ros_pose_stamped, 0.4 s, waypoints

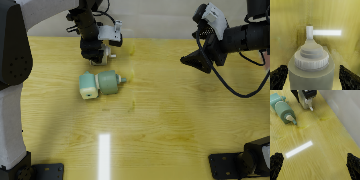R 287 -153 190, 39 63 -68, 86 -50 3, 94. L 395 118 48, 0 -13 -99, -100 1 0, 77. Camera -40 31 590, 46 -6 -89, -6 -100 3
right_pose: {position: {x: 0.2873, y: -0.1531, z: 0.1904}, orientation: {x: -0.791, y: -0.462, z: -0.354, w: 0.189}}
right_gripper: {position: 0.0940}
left_pose: {position: {x: 0.3952, y: 0.1177, z: 0.0476}, orientation: {x: 0.704, y: -0.707, z: 0.047, w: 0.046}}
left_gripper: {position: 0.0772}

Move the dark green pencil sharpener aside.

right_pose: {position: {x: 0.2919, y: -0.0397, z: 0.1295}, orientation: {x: -0.607, y: -0.630, z: -0.353, w: 0.333}}
left_pose: {position: {x: 0.3869, y: 0.1201, z: 0.0988}, orientation: {x: 0.697, y: -0.710, z: 0.062, w: 0.076}}
left_gripper: {position: 0.0779}
